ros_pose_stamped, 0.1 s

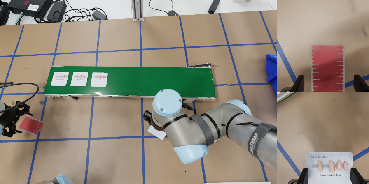R 339 -75 57, 1 0 -100, -54 -84 0, 72. L 383 525 42, 0 -1 -100, 93 -37 0, 79. Camera 173 -22 811, 41 4 -91, -2 -100 -5
right_pose: {position: {x: 0.3386, y: -0.0746, z: 0.0574}, orientation: {x: -0.959, y: 0.283, z: -0.003, w: 0.001}}
right_gripper: {position: 0.0716}
left_pose: {position: {x: 0.3832, y: 0.5251, z: 0.0424}, orientation: {x: 0.827, y: 0.562, z: -0.002, w: 0.002}}
left_gripper: {position: 0.0793}

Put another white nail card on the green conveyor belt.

right_pose: {position: {x: 0.3871, y: -0.0431, z: 0.0774}, orientation: {x: -0.974, y: 0.228, z: 0.001, w: 0.000}}
right_gripper: {position: 0.0617}
left_pose: {position: {x: 0.3833, y: 0.5252, z: 0.0425}, orientation: {x: 0.827, y: 0.563, z: -0.002, w: 0.002}}
left_gripper: {position: 0.0790}
